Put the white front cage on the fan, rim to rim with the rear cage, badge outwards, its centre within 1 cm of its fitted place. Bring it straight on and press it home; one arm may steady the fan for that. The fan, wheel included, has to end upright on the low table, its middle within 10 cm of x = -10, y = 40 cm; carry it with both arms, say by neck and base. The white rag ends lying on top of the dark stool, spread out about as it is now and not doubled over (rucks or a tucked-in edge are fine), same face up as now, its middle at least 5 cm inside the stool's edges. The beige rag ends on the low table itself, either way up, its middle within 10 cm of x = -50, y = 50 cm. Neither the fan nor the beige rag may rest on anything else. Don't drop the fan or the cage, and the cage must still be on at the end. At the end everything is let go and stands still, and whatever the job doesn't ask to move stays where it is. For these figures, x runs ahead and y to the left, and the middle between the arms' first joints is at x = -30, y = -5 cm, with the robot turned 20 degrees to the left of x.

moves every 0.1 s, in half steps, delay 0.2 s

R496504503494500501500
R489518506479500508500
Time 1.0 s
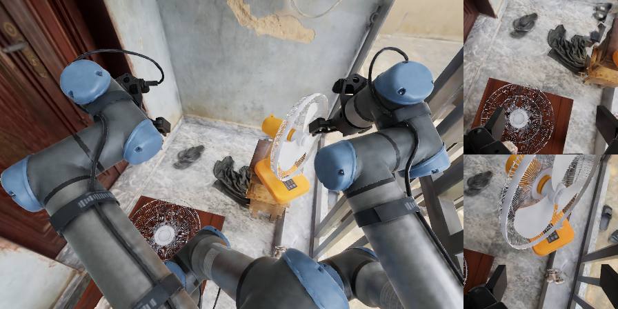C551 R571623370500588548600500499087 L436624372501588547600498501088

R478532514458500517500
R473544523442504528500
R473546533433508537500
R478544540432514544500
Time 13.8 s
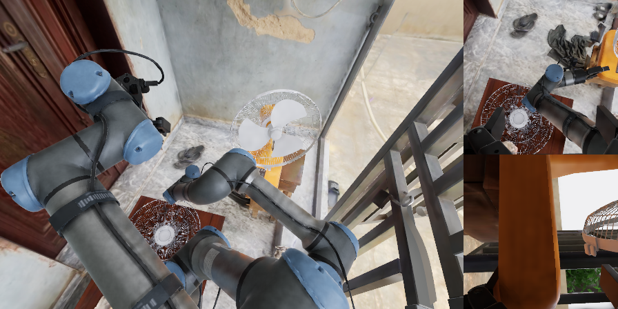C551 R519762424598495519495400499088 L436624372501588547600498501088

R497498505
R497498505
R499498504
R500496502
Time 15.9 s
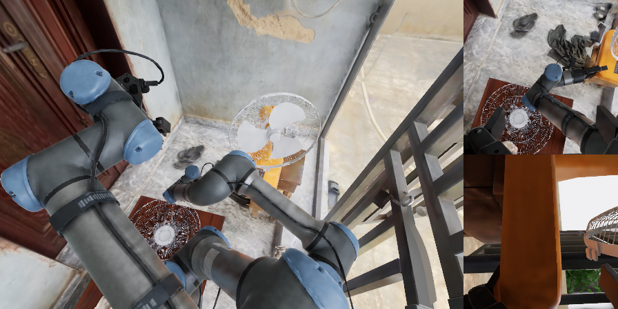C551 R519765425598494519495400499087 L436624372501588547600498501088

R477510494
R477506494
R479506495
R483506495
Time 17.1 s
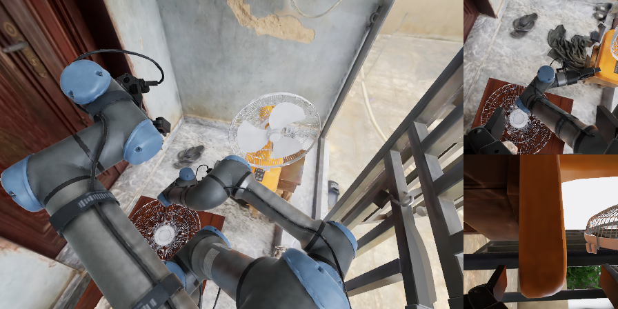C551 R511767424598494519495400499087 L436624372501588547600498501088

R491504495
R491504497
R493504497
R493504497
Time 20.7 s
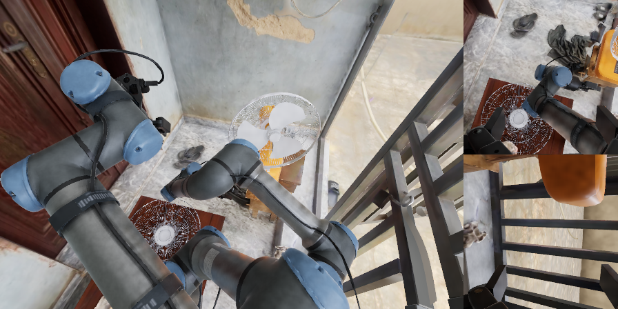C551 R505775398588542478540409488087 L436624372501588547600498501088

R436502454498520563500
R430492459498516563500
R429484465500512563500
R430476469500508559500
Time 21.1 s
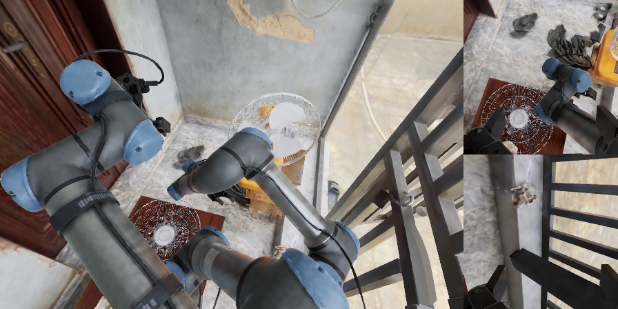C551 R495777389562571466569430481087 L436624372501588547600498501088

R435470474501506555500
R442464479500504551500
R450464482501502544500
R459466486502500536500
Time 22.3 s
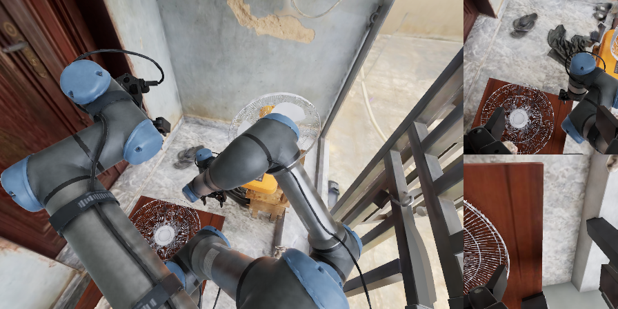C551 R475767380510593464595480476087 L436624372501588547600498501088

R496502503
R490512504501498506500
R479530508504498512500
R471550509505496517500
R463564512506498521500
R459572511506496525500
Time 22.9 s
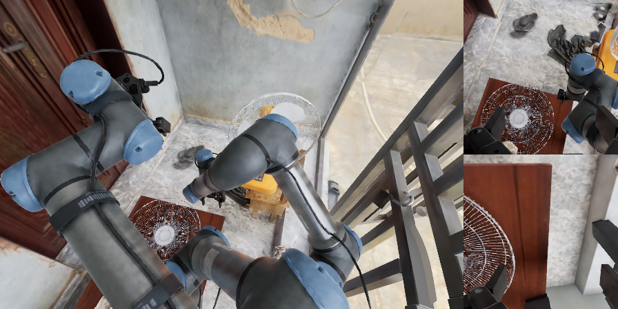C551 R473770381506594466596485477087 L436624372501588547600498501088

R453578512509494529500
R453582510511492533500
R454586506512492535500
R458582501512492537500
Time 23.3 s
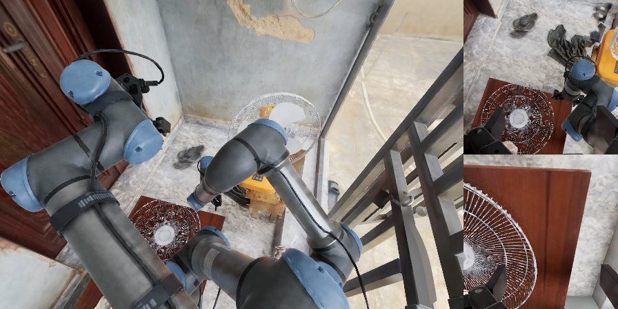C551 R465783383491595471598502480087 L436624372501588547600498501088

R463578496514490538500
R468570493516488538500
R473566486516488538500
R479556481516488536500
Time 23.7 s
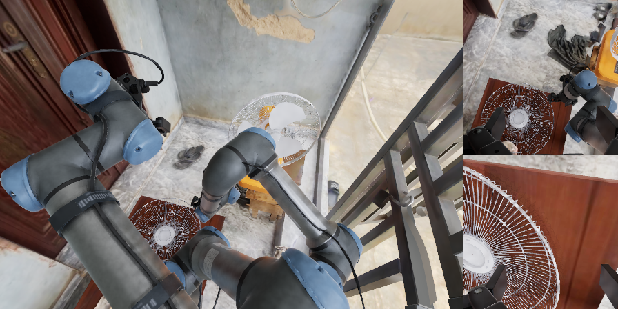C551 R457797384471593478595527487087 L436624372501588547600498501088

R488548476516488536500
R493538473517488532500
R499532470515488530500
R503526469514488526500
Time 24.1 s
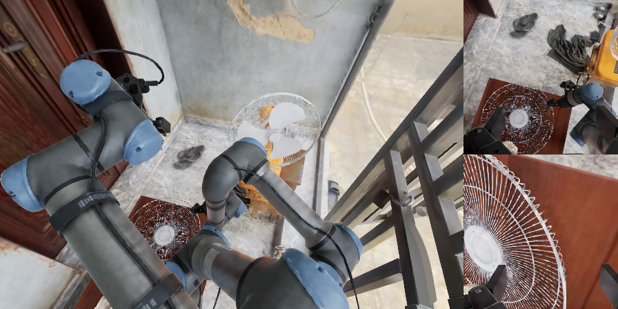C551 R453805381453587484588547496087 L436624372501588547600498501088

R505520469512490522500
R508514474511492518500
R507508479508494513500
R506506487506496509500
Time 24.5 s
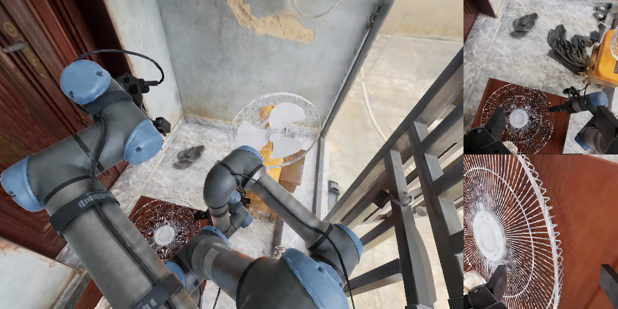C551 R453810375439578488578562509087 L436624372501588547600498501088

R503504493
R502504498
hold
hold
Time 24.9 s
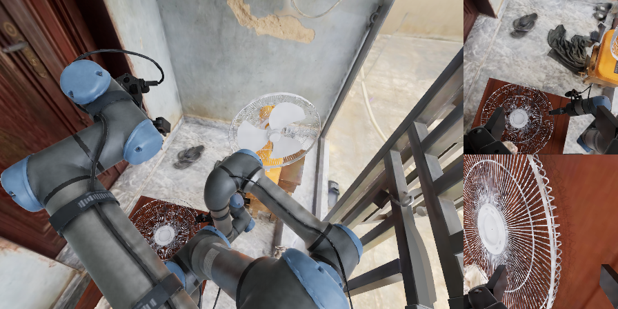C551 R454811373435575489574566512087 L436624372501588547600498501088

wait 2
R500504498500500498493
R498506498500500498493
R491512497500500500474
R486516498500500500480
R489514496500500500481
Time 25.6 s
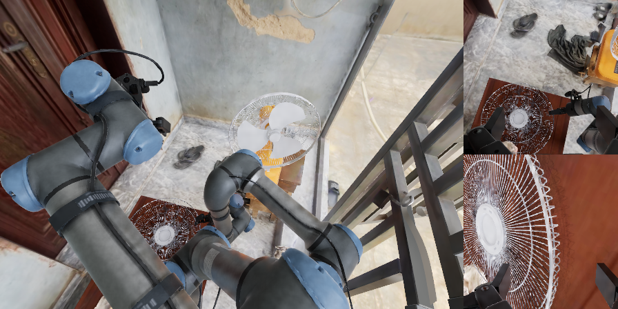C551 R453812373435575489574566512081 L436624372501588547600498501088

R489512498500500500479
R491512497500500500483
R488512498500500500483
R491508497
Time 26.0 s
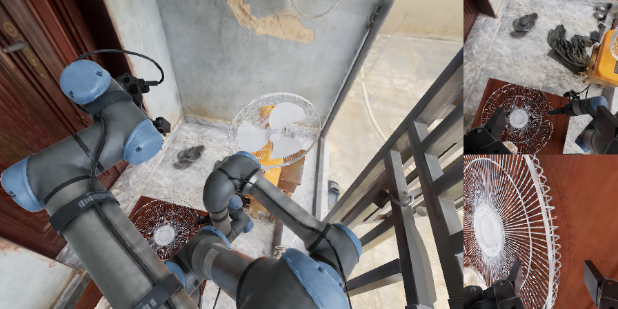C551 R452814373435575489574566512061 L436624372501588547600498501088

R491510497
R491510497
R491510497
R493508497
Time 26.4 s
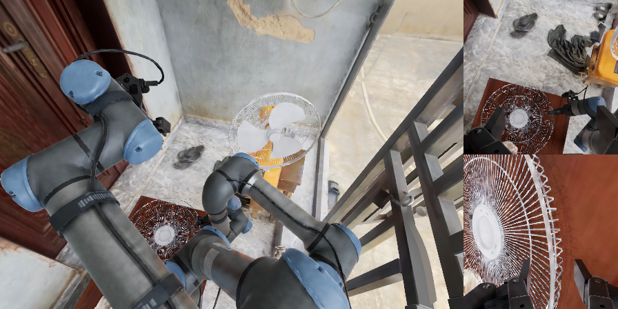C551 R450816373435575489574566512044 L436624372501588547600498501088

R493508497
R493508497
R494506499
R494506499
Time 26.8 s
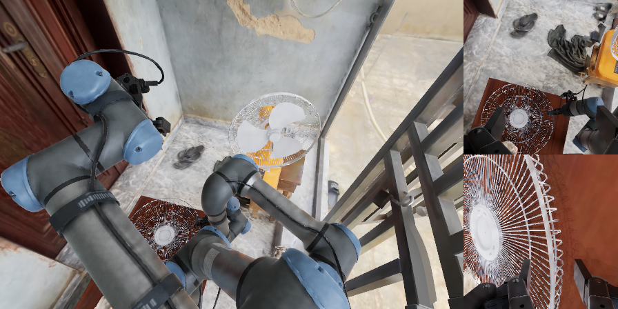C551 R449817372435575489574566512044 L436624372501588547600498501088

R494506499
R496506499
R498506498
R496504499
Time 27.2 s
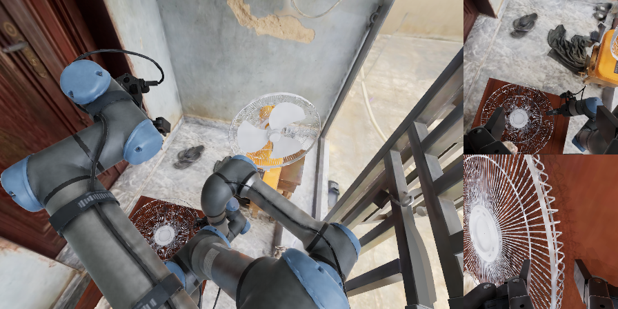C551 R448818372435575489574566512044 L436624372501588547600498501088

R495504497
R495504497
R496506499
R496504499
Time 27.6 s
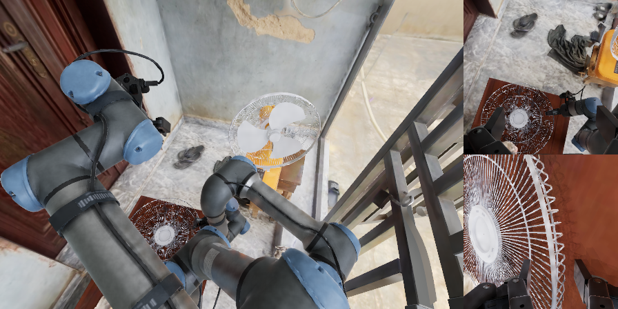C551 R447819372435575489574566512044 L436624372501588547600498501088

R496504499
R498504498
R496504499
R496504499
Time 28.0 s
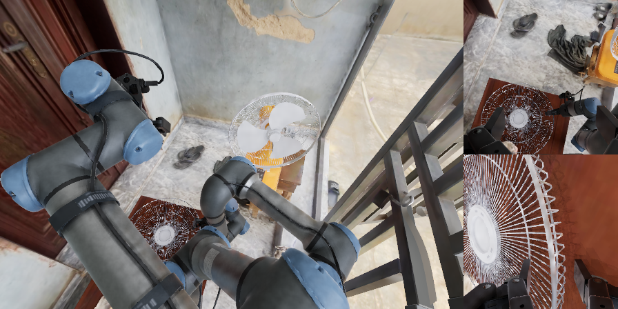C551 R447820372435575489574566512044 L436624372501588547600498501088

R498504498
hold
hold
hold
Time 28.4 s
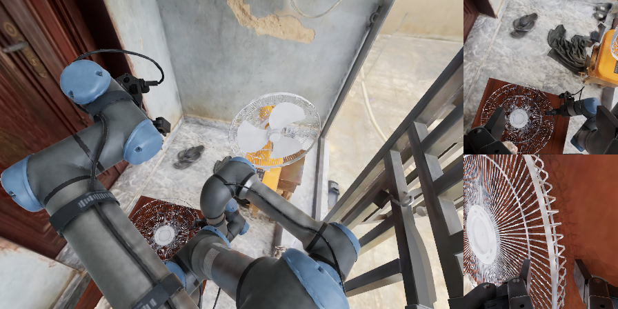C551 R446820372435575489574566512044 L436624372501588547600498501088

R500500498500500500460
R500500498500500500460
R500500500500500500460
R500500500500500500471
R500500500500500500481
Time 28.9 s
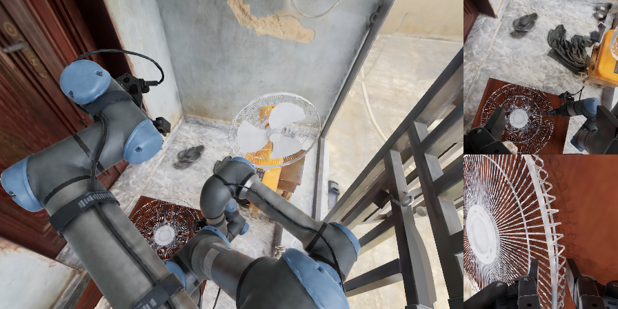C551 R446820372435575489574566512024 L436624372501588547600498501088

R500500500500500500481
R500500500500500500481
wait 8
R500494500
R500488500
R500472502
R501460506
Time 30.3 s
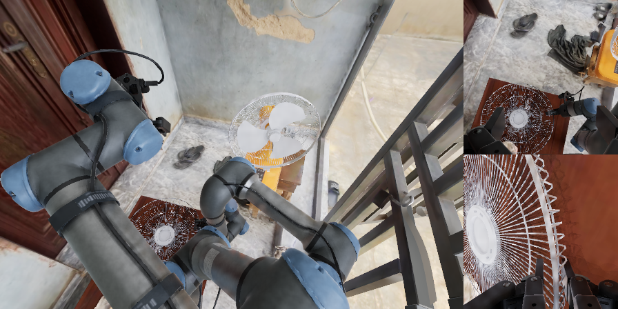C551 R446820372435575489574566512019 L436624372501588547600498501088

R501446508
R502440510500500500483
R501434508500500500485
R500430510500500500485
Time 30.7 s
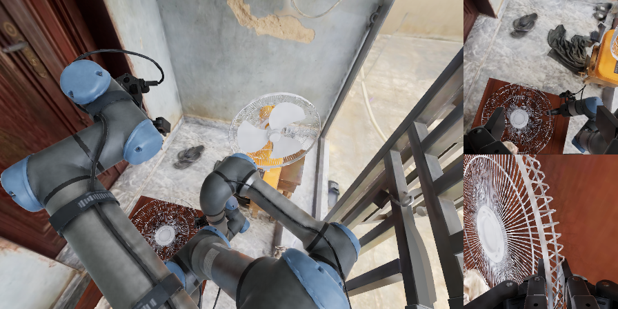C551 R447815372435575489574566512015 L436624372501588547600498501088

R499436508500500500485
R499444508
R499460506
R499470504
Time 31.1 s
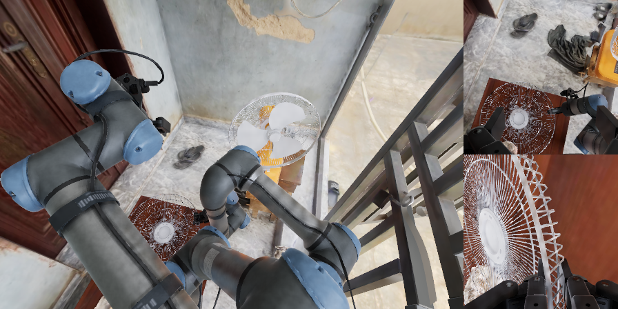C551 R447802373436576489575565512015 L436624372501588547600498501088

R499484504
R498490502
R498494502
R496494503
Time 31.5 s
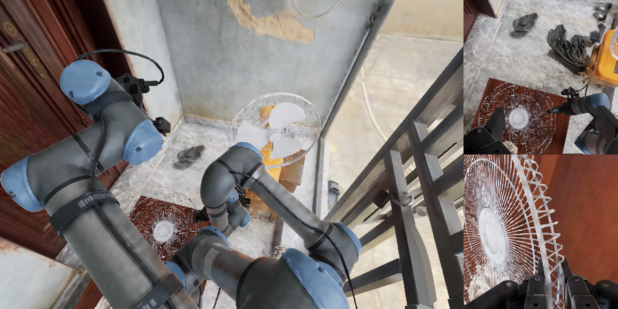C551 R447798374436576489575565512015 L436624372501588547600498501088

R496494503
R496494503
R498494502
R498494502
R498496502
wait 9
R493490509502502500490
R475460531505506493490
R451418559508512485490
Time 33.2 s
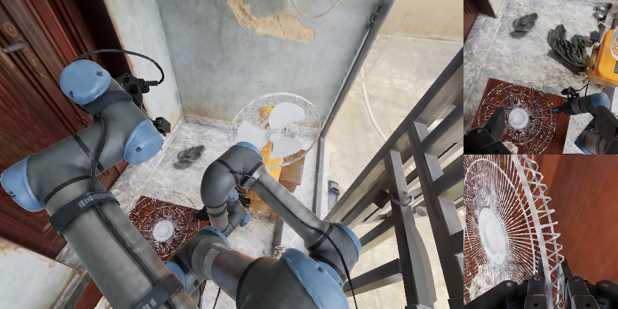C551 R447798374436576489575565512015 L436624372501588547600498501088

R433376576508518476490
R432346582512522474490
R441328573514522475490
R457330558514522477490
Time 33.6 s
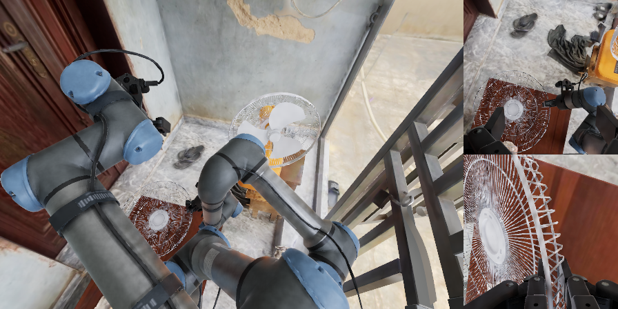C551 R440786383441581496580559509015 L436624372501588547600498501088

R474352539513518482490
R487402522508512489490
R497456507503504495490
R500492500
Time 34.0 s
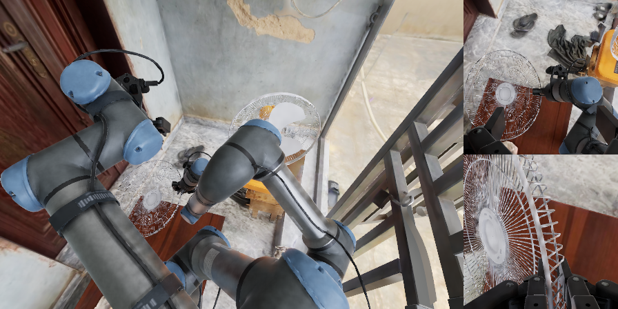C551 R431753395455588512589546502015 L436624372501588547600498501088

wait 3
R502500498500502498490
R509498494495506497490
R518490489491510493490
R530484483484514490490
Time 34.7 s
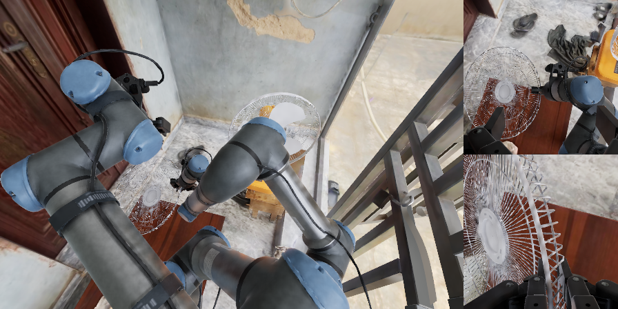C551 R431750396456589513590544500015 L436624372501588547600498501088

R541476479478520487490
R552470473473526484490
R561464466470532481490
R572458458470534477490
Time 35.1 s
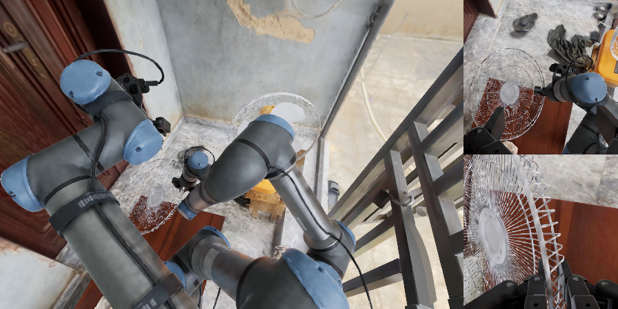C551 R437747392463593507592538487015 L436624372501588547600498501088

R583452450467538473490
R594446442467540471490
R601440435466542469490
R608436427468544467490
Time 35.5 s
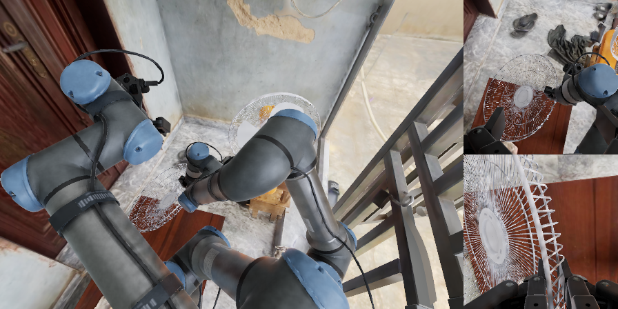C551 R450739384478597495590519461015 L436624372501588547600498501088

R613432423470546464490
R616430418472546464490
R616426416471544462490
R616426414473542462490
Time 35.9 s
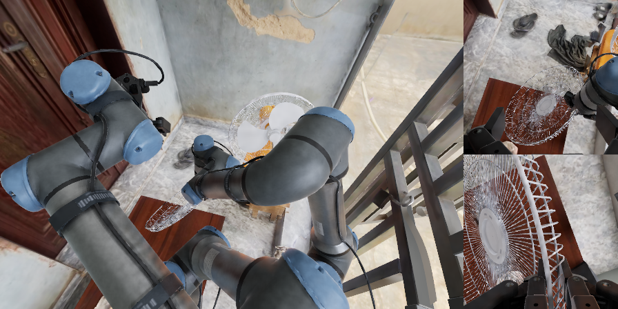C551 R469727371495598479577490437015 L436624372501588547600498501088

R611428413477540461490
R606430416480538465490
R598434421482534466490
R590440428485530468490
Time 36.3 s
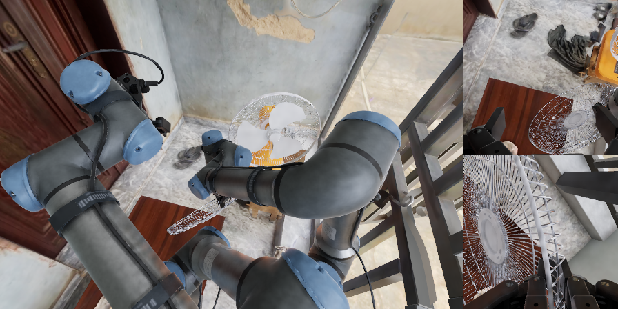C551 R490714355510592463552463423015 L436624372501588547600498501088

R577450439487524472490
R563458449490520475490
R546468462493514483490
R528480475496510488490
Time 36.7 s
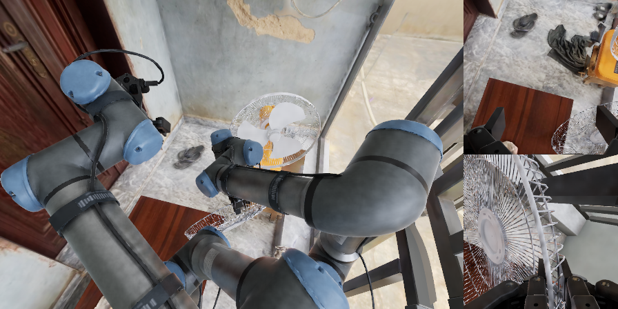C551 R505703343520585452530448420015 L436624372501588547600498501088

R513492490499504496490
R504500497
hold
hold
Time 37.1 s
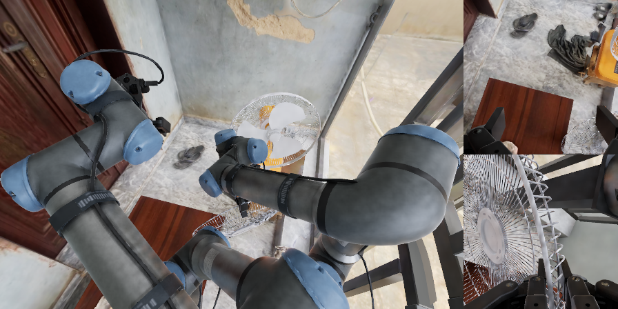C551 R510700339522583449522445420015 L436624372501588547600498501088

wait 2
R501496504
R497484519498502498490
R495464541498506498490
R495446568498508498490
R500428585498510500490
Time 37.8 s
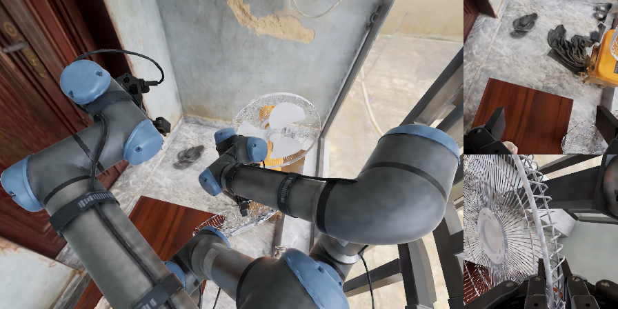C551 R510698341522583448521444420015 L436624372501588547600498501088

R506414600496512501490
R518400610496516501490
R533390616496516499490
R548382616496516499490
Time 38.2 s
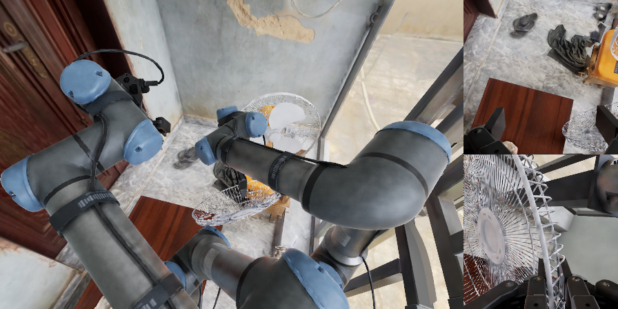C551 R510685356519582445516443419015 L436624372501588547600498501088

R561380612494516499490
R576378605494518501490
R586380593494518501490
R594386578494516501490
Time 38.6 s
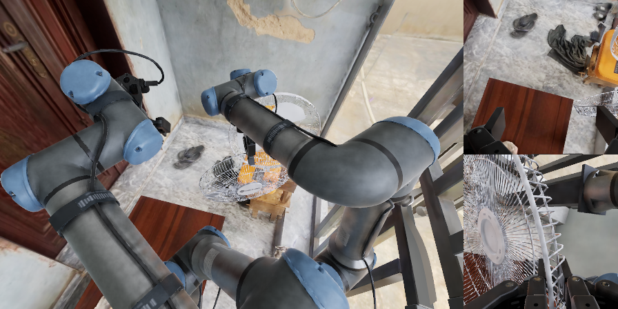C551 R519664377513580441507440420015 L436624372501588547600498501088

R596396563494516501490
R593406547496514501490
R585418535496514503490
R573434522496510503490
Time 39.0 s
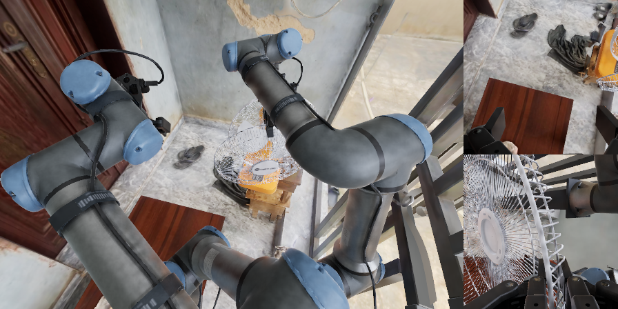C551 R535643390506578438499437422015 L436624372501588547600498501088

R557454515496508501490
R536472508
R517488503
R504496501
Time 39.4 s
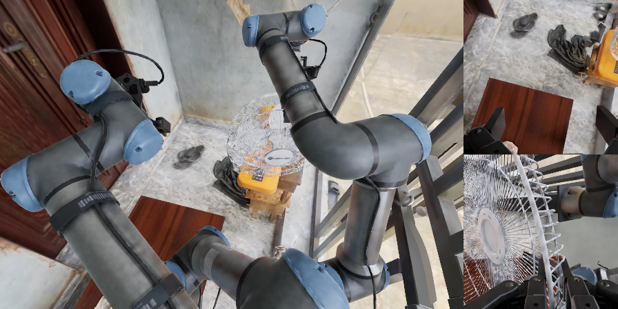C551 R547632394502577436495436423015 L436624372501588547600498501088

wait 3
L498504502
L494516511498500500500
L488538524494500499500
L484562539490500500500
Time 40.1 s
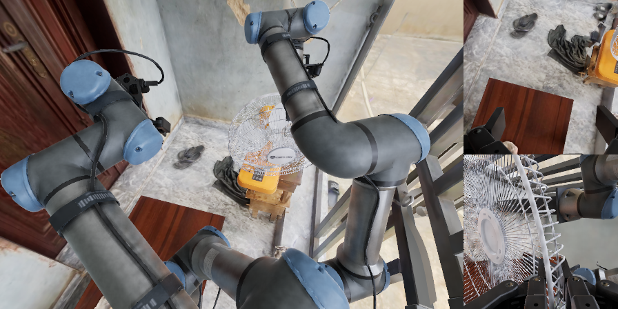C551 R548631395502577436495436424015 L435625373501588547600498501088

L482584552488500500500
L486604561486500502500
L493626568482500503500
L504648572480502503500
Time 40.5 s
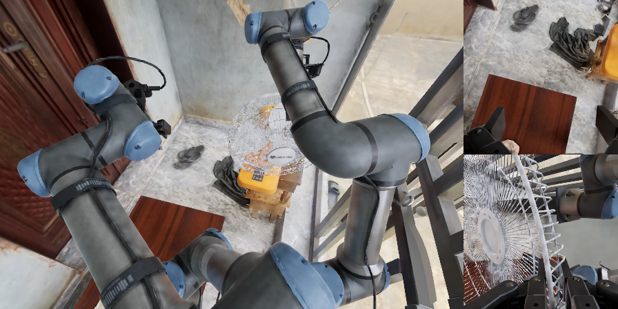C551 R549631395502576436495436424015 L432636380501591542600498501088

L518666572481502505500
L533682565481502507500
L552696554480500511500
L565704538480500513500
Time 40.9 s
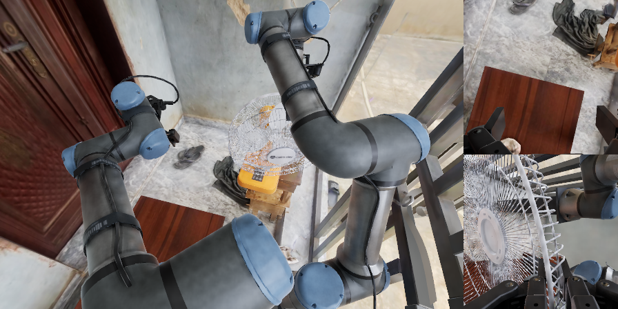C551 R549631395502576436495436424015 L433663393499595531600501500088

L578708519482500515500
L589708497485502517500
L593704476487502520500
L596694454489504522500
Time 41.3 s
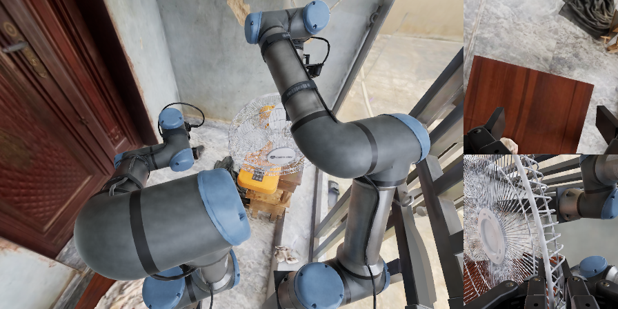C551 R549631395502576436495436424015 L443695399492597521600509500088

L590680432492504524500
L583662415494504523500
L571642403496504525500
L560624397500504522500
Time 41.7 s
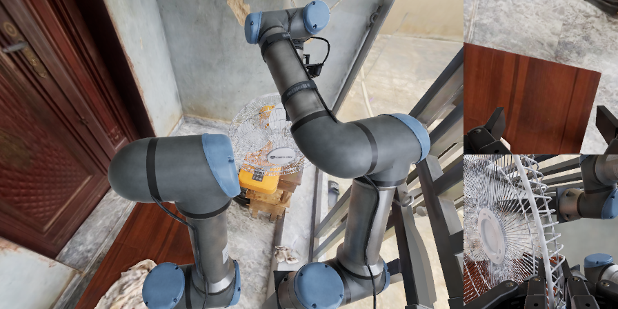C551 R549631395502576436495436424015 L462734391477596514597523496088

L547604393502506522500
L535584395503506520500
L524566401505506519500
L516550412505506517500
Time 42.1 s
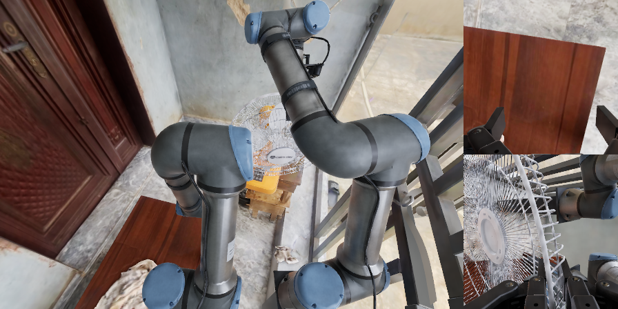C551 R549631395502576436495436424015 L472756372464592515593537494088

L510538423504504513500
L504526439504504512500
L500518453505502507500
L499510472503502506500
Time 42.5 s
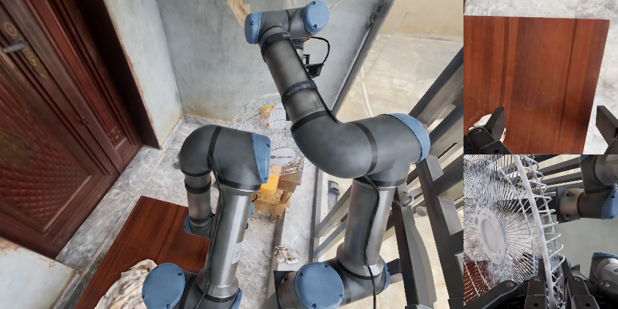C551 R549631395502576436495436424015 L475764358456588518588546492088

L500504488
hold
hold
hold
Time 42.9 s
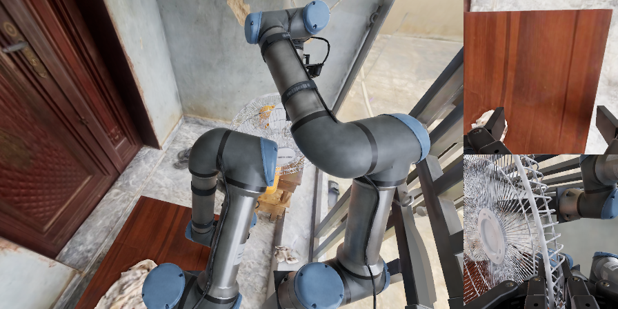C551 R549631395502576436495436424015 L475766352453586521587549492088

hold
L509500515506502499500
L535496555520506497500
L576490607539510491500
L622478648556514485500
L661464664569516476500
